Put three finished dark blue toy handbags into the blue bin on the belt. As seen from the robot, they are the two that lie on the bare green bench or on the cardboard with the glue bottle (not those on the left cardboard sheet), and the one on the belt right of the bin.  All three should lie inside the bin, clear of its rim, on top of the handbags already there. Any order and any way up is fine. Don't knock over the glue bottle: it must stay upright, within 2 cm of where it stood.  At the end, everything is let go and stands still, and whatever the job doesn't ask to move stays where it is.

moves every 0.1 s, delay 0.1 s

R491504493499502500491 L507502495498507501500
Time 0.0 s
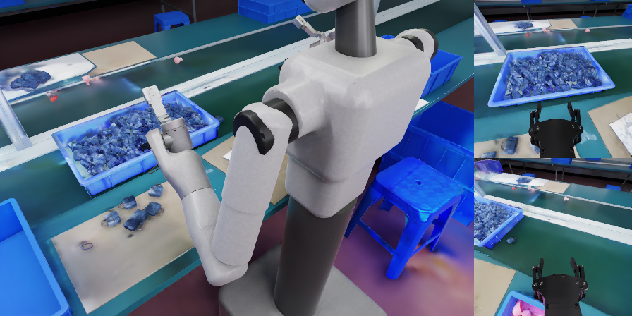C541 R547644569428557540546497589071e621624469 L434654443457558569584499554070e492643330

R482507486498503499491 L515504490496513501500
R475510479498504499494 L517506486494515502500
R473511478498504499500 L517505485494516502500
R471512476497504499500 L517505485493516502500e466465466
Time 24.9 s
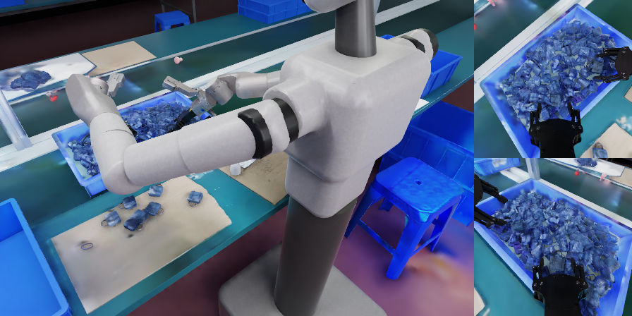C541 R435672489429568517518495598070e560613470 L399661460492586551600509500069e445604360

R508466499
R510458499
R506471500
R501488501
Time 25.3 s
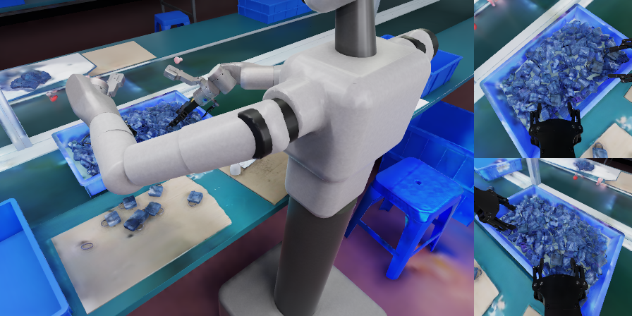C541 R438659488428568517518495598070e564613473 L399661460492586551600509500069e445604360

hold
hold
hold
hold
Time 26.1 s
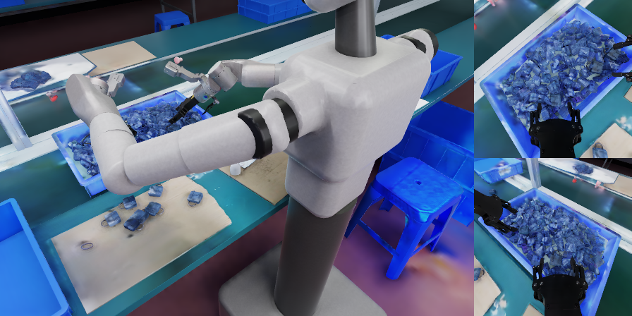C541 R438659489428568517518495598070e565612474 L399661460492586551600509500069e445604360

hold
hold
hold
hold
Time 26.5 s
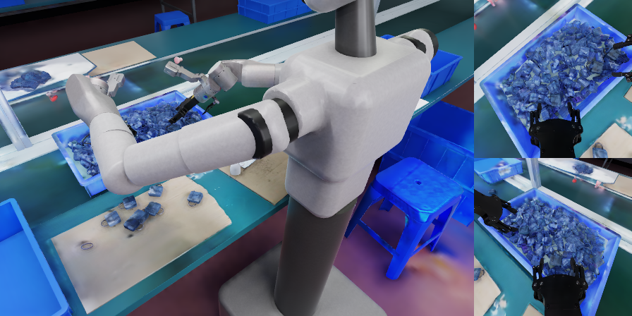C541 R438659489428568517518495598070e565612474 L399661460492586551600509500069e445604360

done
